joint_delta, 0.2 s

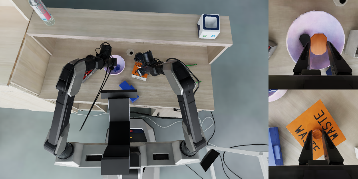R joints 27 130 -85 -1 -2 -13, 463 -97 85, 42 30 -86, 57 -82 0, 18. L joints -27 136 -105 15 7 -18, 508 94 101, 46 -21 -86, -12 -98 18, 33. Camera 30 -49 1002, 30 0 -95, -2 -100 -1

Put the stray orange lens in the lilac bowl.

R500500500500500500482 L494503488507504501467
